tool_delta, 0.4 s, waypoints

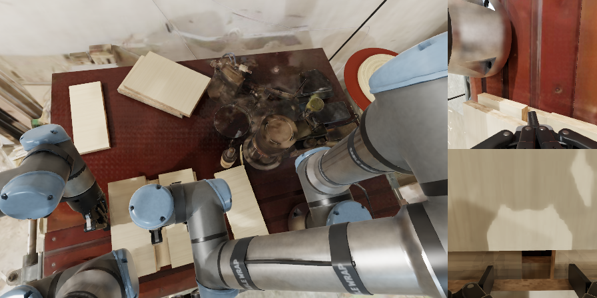R -135 701 22, -17 99 -4, 23 0 -97, 88. L -264 686 -4, 18 81 -56, -20 59 78, 0. Camera 747, 10 93 34, 99 -11 0

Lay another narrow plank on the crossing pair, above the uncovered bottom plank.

R498505507501497501500 L495503511500498500500
